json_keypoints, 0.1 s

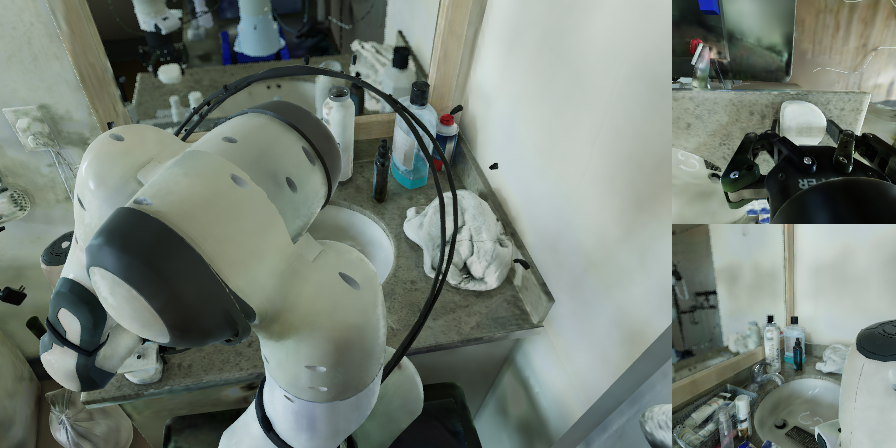R 259 312 11, 0 -1 -100, -4 100 -1, 82. Camera -218 20 867, 67 -10 -74, -15 -99 0
{"arm": {"points": [258.8, 312.9, 131.1, 260.4, 261.3, 11.4, 256.9, 363.1, 10.8]}}

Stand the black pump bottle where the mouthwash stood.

{"arm": {"points": [258.6, 312.9, 133.7, 260.5, 258.9, 14.1, 256.5, 365.3, 13.4]}}
